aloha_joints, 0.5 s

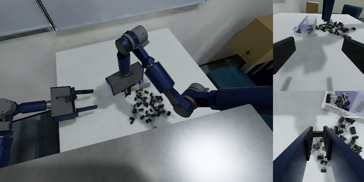R joints -55 112 64 -81 -3 118 12, 454 -48 87, 5 1 -100, 35 -94 1, 17. L joints -94 -86 98 -103 -70 81 69, 464 124 85, 11 -93 -35, -99 -12 0, 86. Torso joints 495. Base. Head -14 58. Camera 117 -14 655, 51 -13 -85, -24 -97 0
[-1.637, -1.501, 1.713, -1.803, -1.222, 1.418, 1.202, 1.00, -0.965, 1.948, 1.119, -1.406, -0.046, 2.056, 0.204, 0.20, 0.495, 0.000, 0.000, 0.000, -0.245, 1.012]

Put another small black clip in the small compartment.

[-1.637, -1.501, 1.713, -1.803, -1.222, 1.418, 1.202, 1.00, -0.944, 1.927, 1.164, -1.383, -0.058, 2.009, 0.225, 0.05, 0.495, 0.000, 0.000, 0.000, -0.244, 1.010]
